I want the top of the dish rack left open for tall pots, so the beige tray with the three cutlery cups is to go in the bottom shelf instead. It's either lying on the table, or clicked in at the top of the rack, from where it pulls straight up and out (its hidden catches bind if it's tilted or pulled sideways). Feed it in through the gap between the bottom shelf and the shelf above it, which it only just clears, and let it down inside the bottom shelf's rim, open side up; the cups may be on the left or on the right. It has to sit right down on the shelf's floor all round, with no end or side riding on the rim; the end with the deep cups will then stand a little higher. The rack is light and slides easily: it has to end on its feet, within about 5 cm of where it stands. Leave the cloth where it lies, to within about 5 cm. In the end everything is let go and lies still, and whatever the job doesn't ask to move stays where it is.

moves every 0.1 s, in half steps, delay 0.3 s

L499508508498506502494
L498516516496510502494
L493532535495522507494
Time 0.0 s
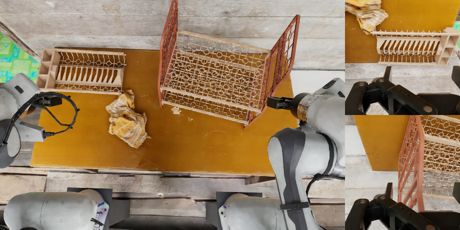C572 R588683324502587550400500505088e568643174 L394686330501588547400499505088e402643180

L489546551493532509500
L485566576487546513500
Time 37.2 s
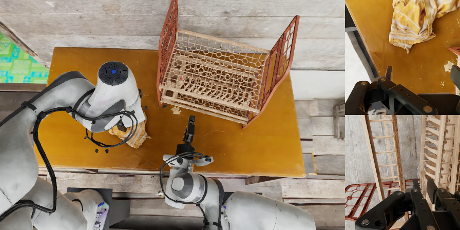C572 R519739330523497597491599505018e528694165 L461714321496600501537500593086e393618227

R493524485490500501500
R495522484490500501500
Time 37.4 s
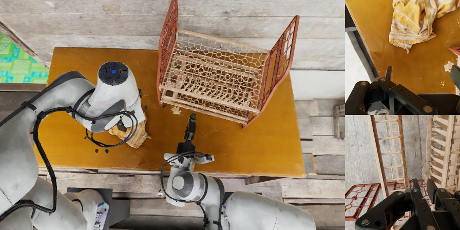C572 R519738331523494597491599508018e527696165 L461714321496600501537500593086e393618227

R497522484490500501500
R497520484490500503500
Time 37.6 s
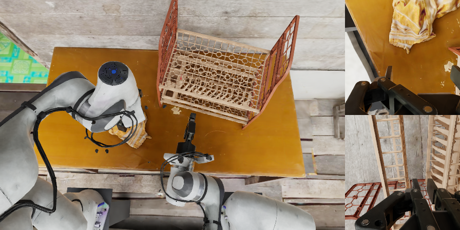C572 R519738331522494597492599508018e527696165 L461714321496600501537500593086e393618227

R497520484490500503500
R497520484490500503500
R497520484490500501500
R497520484490500501500
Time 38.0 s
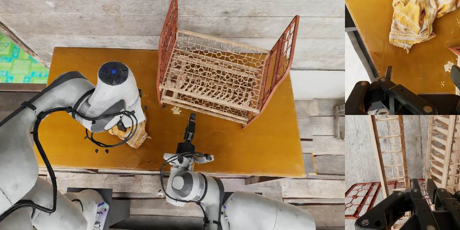C572 R519738331522494597491599508018e527697165 L461714321496600501537500593086e393618227

R497518486490502501500
R497518486490502501500
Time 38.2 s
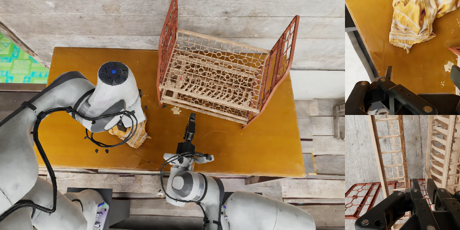C572 R519738331522494597491599508018e527697165 L461714321496600501537500593086e393618227

R499518486490502501500
R499518486490502501500
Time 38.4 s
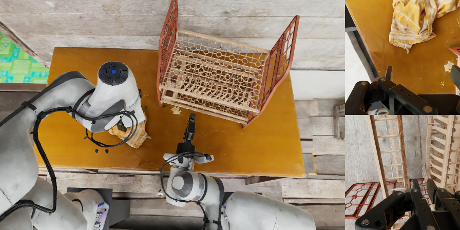C572 R519738331522495597491599508018e527697165 L461714321496600501537500593086e393618227

R499516486490502501500
R499516486490502501500
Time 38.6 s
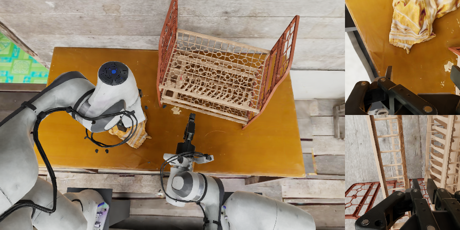C572 R519738331522495597491599508018e527697165 L461714321496600501537500593086e393618227

R499516486490502501500
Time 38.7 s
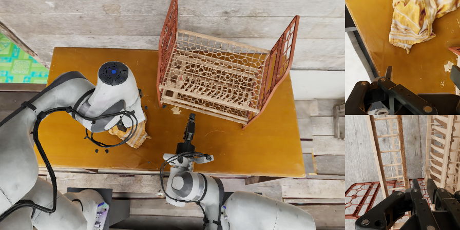C572 R519738331522495597491599508018e527697165 L461714321496600501537500593086e393618227

done
